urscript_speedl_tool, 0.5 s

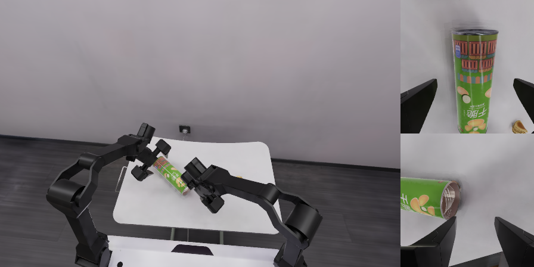R -1 795 321, -25 94 22, 69 33 -64, 42. L -173 790 447, 27 94 20, 65 -34 69, 86. Camera 890, 1 78 62, 100 -1 0

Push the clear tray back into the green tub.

halt
